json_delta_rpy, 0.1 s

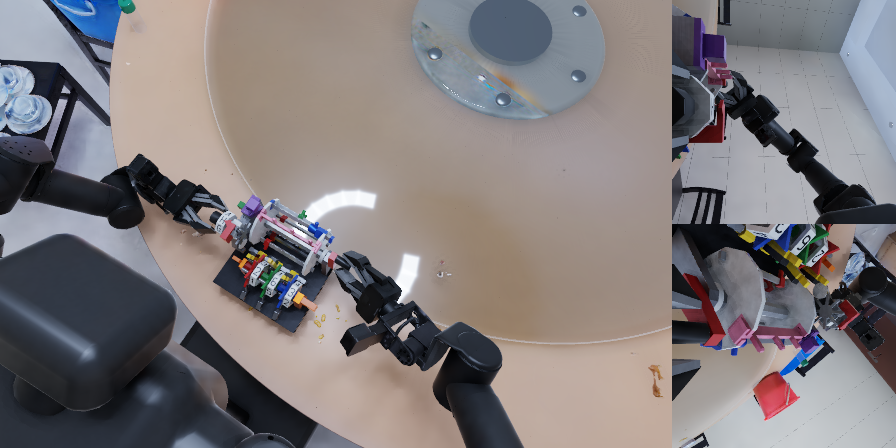R 323 -149 188, 33 91 -27, 64 0 77, 39. L 268 141 176, 0 -97 26, -100 0 1, 42. Camera 162 -221 1010, 26 16 -95, 52 -85 0

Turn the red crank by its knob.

{"right": {"position": {"x": 0.3, "y": 0.2, "z": 0.1}, "rotation": {"roll": 0.3, "pitch": -0.1, "yaw": -0.2}, "grip": 0.00}}
